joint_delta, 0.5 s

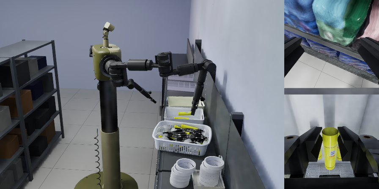R joints 6 52 4 -32 88 109 18, 530 -562 90, -17 6 -98, -41 -91 1, 23. L joints -81 -90 104 -99 18 45 -21, 596 413 -206, 73 1 -69, 1 -100 0, 78. Torso joints 433. Base. Camera -292 -2132 849, 27 90 -34, 96 -29 0

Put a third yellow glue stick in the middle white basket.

R448488501478507449509495 B500500499
